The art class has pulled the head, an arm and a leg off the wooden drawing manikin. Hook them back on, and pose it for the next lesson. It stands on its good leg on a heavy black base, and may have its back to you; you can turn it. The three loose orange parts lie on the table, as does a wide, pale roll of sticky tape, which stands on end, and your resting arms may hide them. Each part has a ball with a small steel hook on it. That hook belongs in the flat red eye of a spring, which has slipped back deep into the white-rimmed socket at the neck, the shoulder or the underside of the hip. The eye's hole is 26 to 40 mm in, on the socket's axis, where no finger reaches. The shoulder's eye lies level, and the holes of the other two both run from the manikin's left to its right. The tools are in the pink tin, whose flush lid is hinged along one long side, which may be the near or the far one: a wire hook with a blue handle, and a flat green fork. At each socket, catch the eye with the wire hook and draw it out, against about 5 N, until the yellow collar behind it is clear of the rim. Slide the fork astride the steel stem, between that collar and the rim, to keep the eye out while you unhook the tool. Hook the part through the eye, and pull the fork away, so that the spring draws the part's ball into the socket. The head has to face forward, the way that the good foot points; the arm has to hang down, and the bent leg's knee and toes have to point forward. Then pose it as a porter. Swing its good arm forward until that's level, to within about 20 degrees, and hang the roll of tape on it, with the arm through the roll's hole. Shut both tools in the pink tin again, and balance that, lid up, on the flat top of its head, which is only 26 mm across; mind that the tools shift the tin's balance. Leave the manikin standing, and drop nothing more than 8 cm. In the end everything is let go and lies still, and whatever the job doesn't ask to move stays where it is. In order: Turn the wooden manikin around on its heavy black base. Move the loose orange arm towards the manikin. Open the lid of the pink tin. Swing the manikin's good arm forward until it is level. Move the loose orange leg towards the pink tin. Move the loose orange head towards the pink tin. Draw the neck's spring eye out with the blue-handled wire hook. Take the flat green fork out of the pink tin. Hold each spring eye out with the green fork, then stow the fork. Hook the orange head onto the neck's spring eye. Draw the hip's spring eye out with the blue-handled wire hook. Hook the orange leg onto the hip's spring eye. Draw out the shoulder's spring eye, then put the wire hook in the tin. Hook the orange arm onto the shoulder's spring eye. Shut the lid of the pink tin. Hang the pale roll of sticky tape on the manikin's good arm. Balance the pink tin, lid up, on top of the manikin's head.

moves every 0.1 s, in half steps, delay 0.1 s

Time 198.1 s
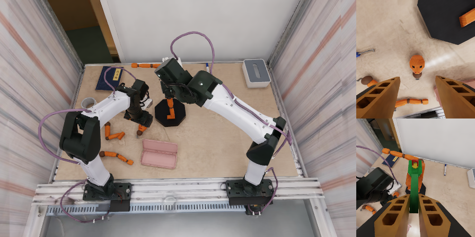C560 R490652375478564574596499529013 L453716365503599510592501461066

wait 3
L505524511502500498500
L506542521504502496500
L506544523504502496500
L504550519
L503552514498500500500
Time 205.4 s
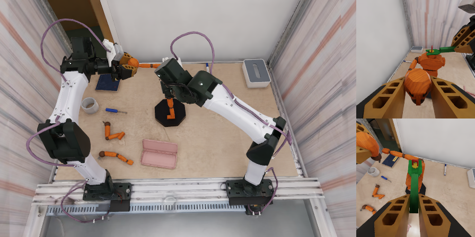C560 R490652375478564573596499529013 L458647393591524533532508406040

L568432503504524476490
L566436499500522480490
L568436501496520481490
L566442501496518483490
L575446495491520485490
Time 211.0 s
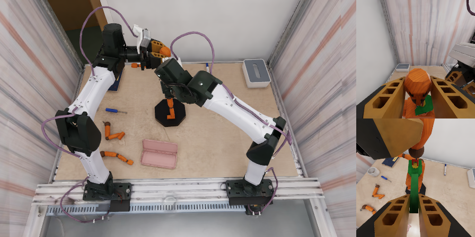C560 R490652375478564573596499529013 L489634392599506509509499400040

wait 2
L500500498
L501500494
L501498492
L501496490
L501496488
L501498490
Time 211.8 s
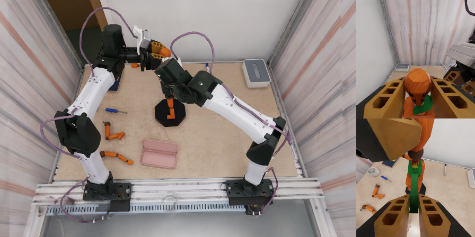C560 R490652375478564573596499529013 L489634390599506509509498400040

L501498492
L503498492500502500490
L502498496
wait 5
L500494496
L500490496502502498490
L501484494
L501480494504502498490
L501480494
L501480494
R503498488 L501482494
R506498479500496500490 L501480494
R509498469 L501482494
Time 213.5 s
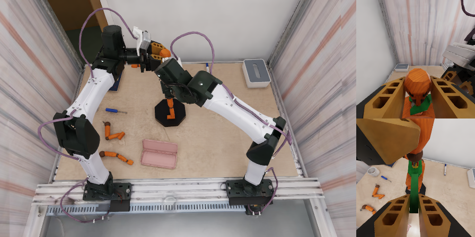C560 R490652375478564574596499529013 L489634389599506508508499400040

R516496463500494500490 L501486494
R520494458498494498490 L500494496
R525494450496492498490 L500494496
R530492443494490495490 L500496496
R533492435495490493490 L500496496
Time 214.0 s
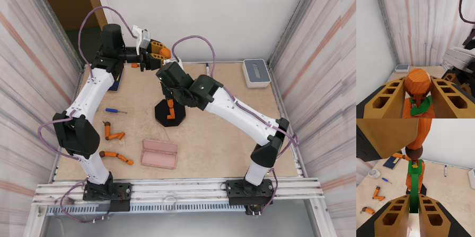C560 R490652374476561576596501529013 L489633389600505508508501400040

R535488427493488493490 L500496496
R537486427493488493490 L500496496
R537484431492488495490 L500496496
R534482441494490495490 L500496496
R533482447494490497490 L500496496
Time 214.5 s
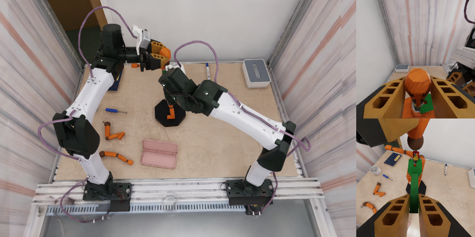C560 R492653368475562574595500532013 L489633389599506509509500400040

R533480449496492498490 L500496496
R533480449496492498490 L500496496
R533478449496492500490 L500496496
R531478453496492500490 L500496496
R526466462500494504490 L500496496
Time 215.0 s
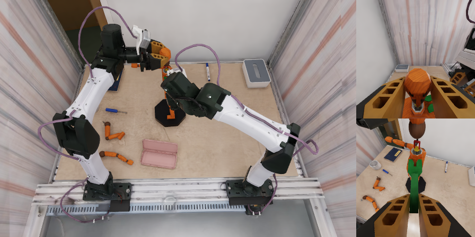C560 R494657364475566571593497536013 L489633389599506509509500400040

R523450472505496511490 L500496498
R522450476507498511490 L500496496
R520450476507498511490 L500496498
R520448478507498511490 L498496498
R518446484509500513490 L500496498
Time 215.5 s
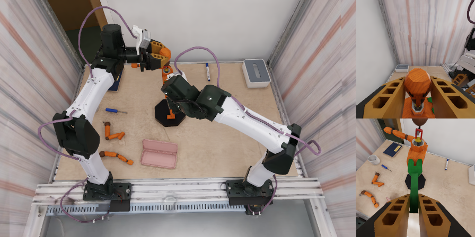C560 R495657362476568569593496537013 L489633389599506509509500400040

R511446493511500515490 L500496498
R504456498509502513490 L500496498
R498472504507502509490 L500496498
R491484507506502505490 L500496498
R493486509504502504490 L500496498
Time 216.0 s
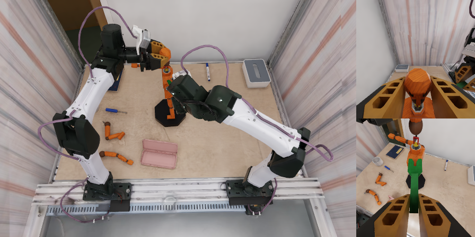C560 R498652359472566570592498538013 L489633389599506509509500400040

R493486509504502504490 L500496498
R493492509 L500496498
R495500508
R495504508
R495504508
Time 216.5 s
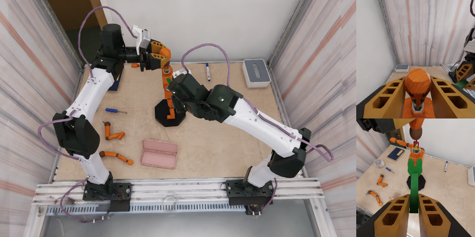C560 R498650359471564571593500538013 L489633389599505509509500400040

R495504506
R495504506
R496504504
hold
hold
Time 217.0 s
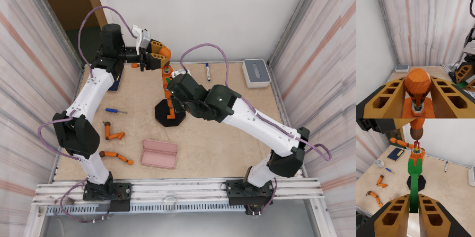C560 R497651360471564571593500538013 L489632389600505508508500400040

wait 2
L500506498
L500514500
L500522500
L500530502498498502490
L500538504
L499544506494496501490
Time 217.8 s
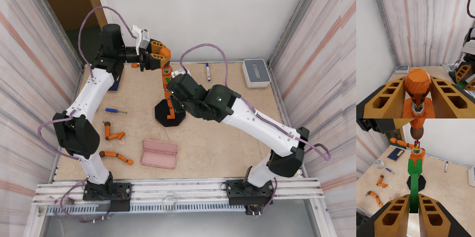C560 R497651360471564571593500538013 L489633389600504507507502400040

L497546508494496503490
L495546510492494503490
L495540510492494503490
L495544510492494503490
L495544510492492503490
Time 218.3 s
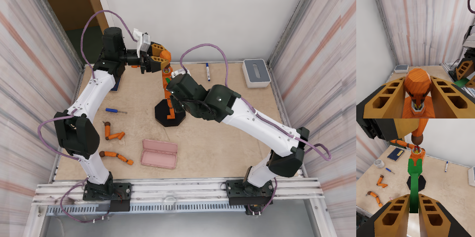C560 R497651360471564571593500538013 L489636389600504506506502400040

L495544512492492503490
L495544512491492505490
L495544512491492505490
L495546512491492505490
L495544512491492505490
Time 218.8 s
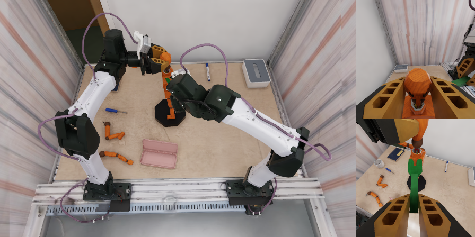C560 R497651360471564571593500538013 L489638389600504506506502400040

L495542512491492505490
L495538512491492505490
L495538512491492505490
L495538512491492505490
L495534512494492503490
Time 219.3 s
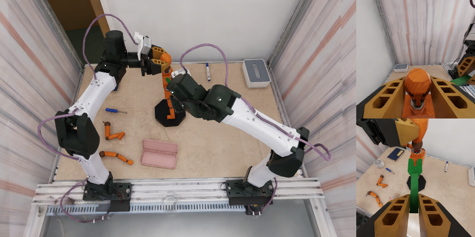C560 R497651360471564571593500538013 L489640389600504506506501400040

L495526510494492503490
L495516510494492503490
L495510508496494502490
L495510508496494502490
L495510508496494502490
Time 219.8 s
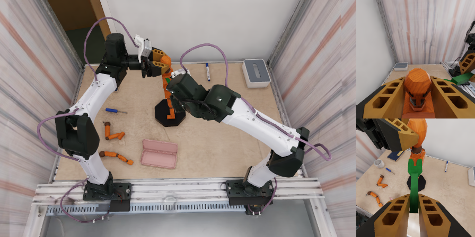C560 R497651360471564571593500538013 L489642389600505507507500400040

L497508508496496502490
L497508508
L497508508
L499508506
L499508506
L500508504
L499508506
L502508504
L502508504
L500508504
L500506504
L500508504
L502506504
L502506504
L502506504
L500504504
L500504504
L500504504
L502504504
L500504504
L500504504
L500504504
L502504502
L502504502
L502504502
L500504504498500500514
L500504502498500500511
L500504502498500500509
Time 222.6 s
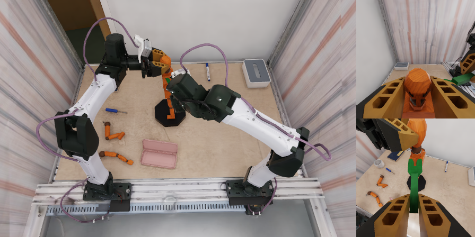C560 R497651360471564571593500538013 L489643389599506508508498400045

L502498502
L502496504
L502496504506500499500
R498498484502486498490 L472496497508502499500
R495494467502470496490 L447496491510504501500
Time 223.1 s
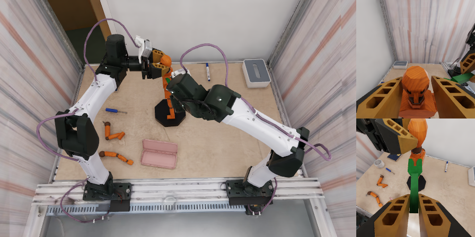C560 R497651360471564571593500538013 L489644389599507508508495400050

R506494460502456496490 L424496498520496504500
R514492457502446498490 L415496502528490505500
R525494470502444502490 L425488503537484508500
R529500487502446504490 L436484500545482512500
R530510497500450504490 L440480496549478517500
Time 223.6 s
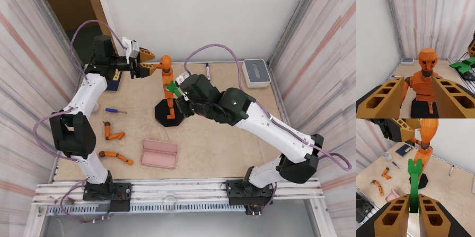C560 R501650355458565563583498556013 L475647394598509517517504402050

R522516498500450504490 L440480498550474519500
R518516502499450506490 L438486500546472523500
R518516504501452506490 L437490504544470524500
R516516506501452508490 L437496506541470528500
R516516506503452508490 L435502504539470530500
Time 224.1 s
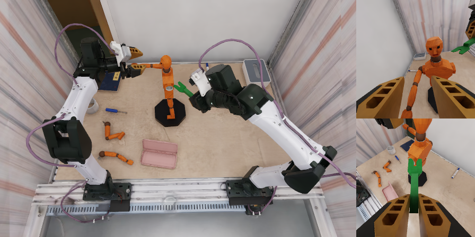C560 R511655360448568552570500571013 L462648398592514537532531410050

R515520512503450508490 L436504502535470534500
R515524514503448508490 L436506500533468535500
R514534521503446508490 L436510496528468539500
R513550529499444508490 L436514494526470541500
R511566535497444506490 L438516494522472540485
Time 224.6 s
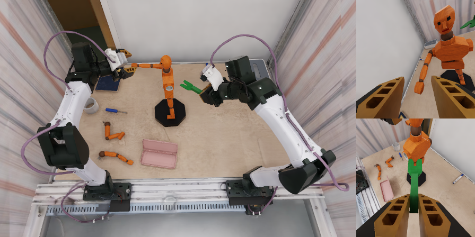C560 R519658367439566543558501582013 L452652400581523554539548421050

R511570535495446506490 L440518492518474540485
R504558522497452506490 L451514491515478536492
R502554522495454506490 L453514489513480535500
R500546524495458508490 L451514487513482535500
R502544524495462508490 L453512485511482533500
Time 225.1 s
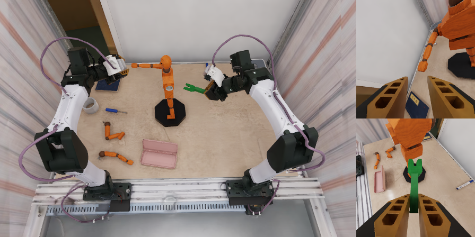C560 R523672378433569527540502592013 L443658401566535566538560430035

R500554524491464505490 L451516485509482535500
R498558522489466505490 L449518483506482537500
R494548518489470507490 L453514483505484535500
R492552515487472507490 L450522481500484538500
R488552515487474507490 L446530479498484542500
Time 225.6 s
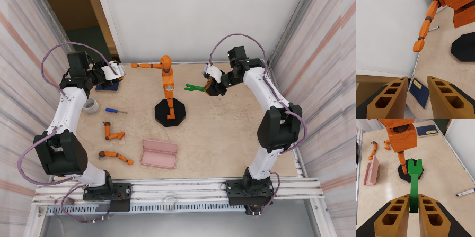C560 R525683389432572517526502597013 L436665401552547572533566433035

R473542509487476509490 L442540476491484545500
R464534502487478511490 L440544474489486547500
R457514488489480511490 L442548472485490547500
R456502482491482513490 L446552473481492546500
R461498472489484513490 L448558473475496546500
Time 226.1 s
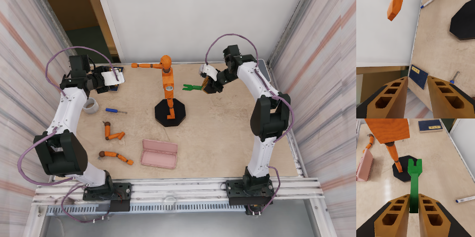C560 R523690396433573512518501598013 L427674399533563571522568430035

R471502471487488511490 L448564475471498545500
R481506472485490511490 L452566479468502543500
R483508472485490511490 L456558482468504541500
R483508472485490511490 L459548484468508537500
R483508472485490511490 L464546482468510535500
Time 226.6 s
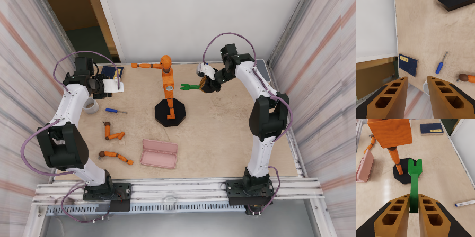C560 R521689396432572511516500599013 L419688395515581556509555417035

R484506474485492509490 L466550483465514533500
R488500479489494507490 L468554481461516530500
R491496487495496506490 L468554481459520526500
R497496494 L470554477458520522500
L472554475456522518500
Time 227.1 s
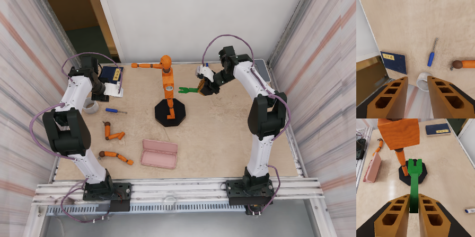C560 R519690393429570504512507599013 L413700395504593536496536407035

L476554476456524516500
L482536476467520511500
L482532474469518507500
L484524476473516505500
L484524482475514506500
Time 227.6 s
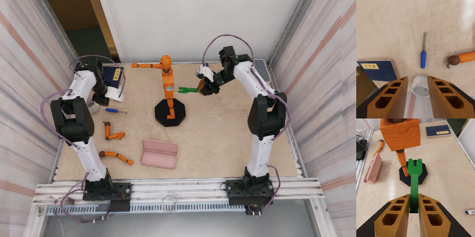C560 R518690392428570503511507599013 L410711395500599515484515402035

L484526480476512504500
L486520479478510502500
L486514481480508502500
L486510481482508500500
L488510483484508500500
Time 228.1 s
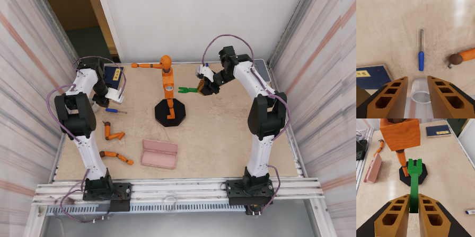C560 R518690392428570503511507599013 L409716395500600507481507402035

L487510485486506501500
L489508485486506501500
L491502485488506501500
L492498483490504501500
L492496479490504501500
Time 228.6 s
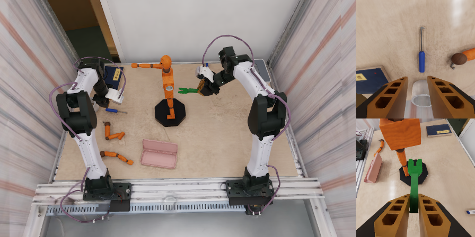C560 R518690392428570503511508599013 L408718396500600505480505402035

L492494479490504501500
L492494479490504501500
L492494479490504501500
L494496483492504501500
L495498487494502501500
L499500492
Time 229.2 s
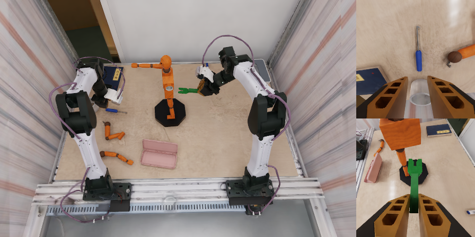C560 R518690392428570503511508599013 L408718394500600502478502402035

hold
hold
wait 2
R500496500 L501526510504496500500
R500496500 L500544518508492501500
L500548520508490501500
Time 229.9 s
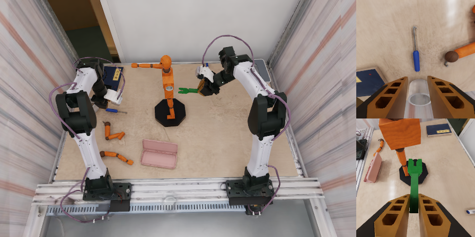C560 R519690392429570503511507599013 L407718394500600500478500402035

L501554512506490501500
L501550508504492498500
L502542504504492498500
L502538504504494498500
L502536504504494500500
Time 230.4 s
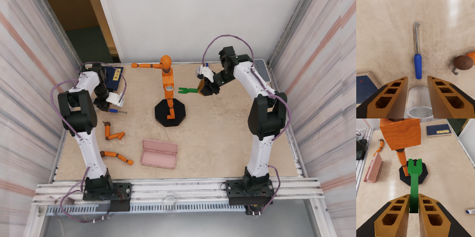C560 R519690392429570503511507599013 L407726394500600500479500402035

L502534504504494500500
L502528504504494498500
L502528500502494498500
L502528498
L503530494500494498500
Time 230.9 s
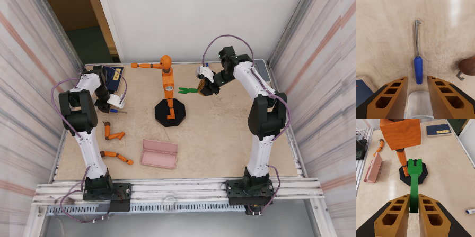C560 R519690392429570503511507599013 L407729394500600501480501402035

L503532494498494498500
L502526496
L502520498
L502514500502494500500
L502512500502494500500
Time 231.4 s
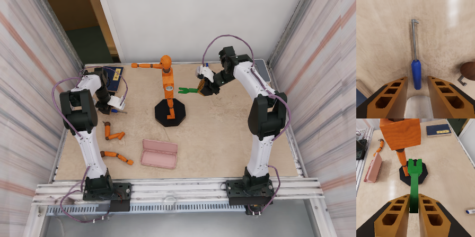C560 R519690392429570503511507599013 L407731393500600499480499402035

L502512500502494500500
L502510500
L502508500
L502504502
hold
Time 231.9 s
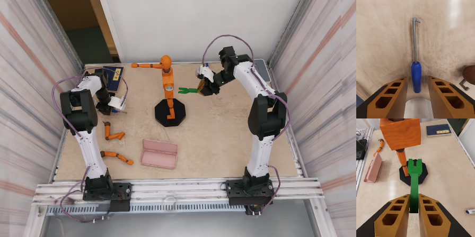C560 R519690392429570503511507599013 L407733393500600499482499402035

hold
hold
hold
hold
L502498498500502500465
L500498498500502500465
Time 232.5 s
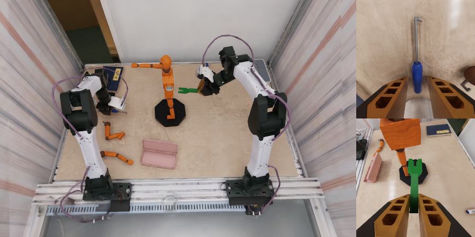C560 R519690392429570503511507599013 L407733393500600500483500402025

L500498498500500500486
L500498498500500500486
L500498498500502500486
L504474496498498496490
L509450493497496494490
L525438513507490487490
L538426538520482480490
L551426557531474471490
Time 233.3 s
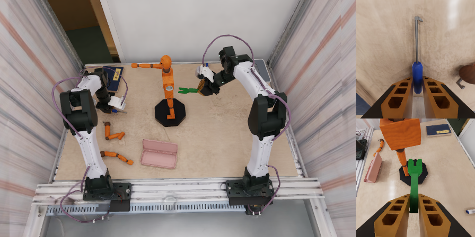C560 R519690392429570503511507599013 L408731393502600499486500401015

L557422570538470466490
L562418581542470464490
L566416585544472462490
L572418584544474458490
L574418582545474456490
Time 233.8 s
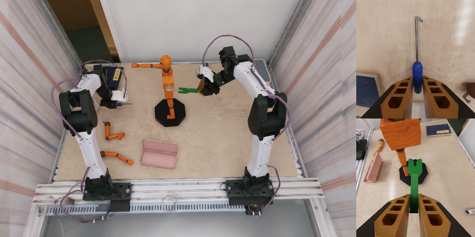C560 R519690392429570503511507599013 L415728400516598512503512401015

L575420576541476454490
L577424570537478451490
L580424568535480449490
L580422564535480449490
L582416562535482447490
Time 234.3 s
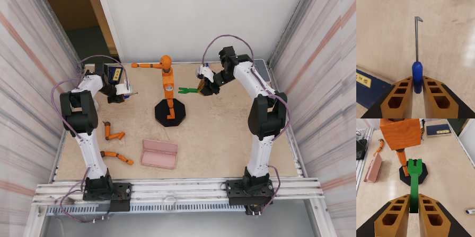C560 R519690392429570503511507599013 L425725408533590528523521405015

L584410561536484445490
L585406559536488443490
L585404555534492443490
L588402549532494441490
L588400545532498441490
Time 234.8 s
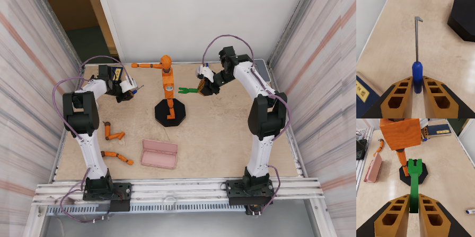C560 R519690392429570503511507599013 L437724413551576540541520411015

L589400535528502440490
L590396529528504440490
L590398521526508440490
L589402511524512440490
L588402503522516444490
